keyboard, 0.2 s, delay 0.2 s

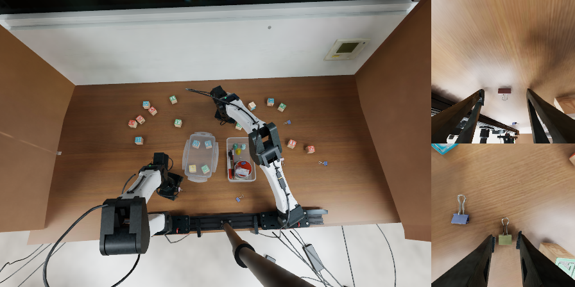R 63 903 491, 9 96 26, 94 0 -33, 33. L -169 903 129, 26 96 -9, 32 0 95, 63. Camera 918, 0 93 36, 100 0 0

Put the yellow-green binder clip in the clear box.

R> d2 r23 s3 x25
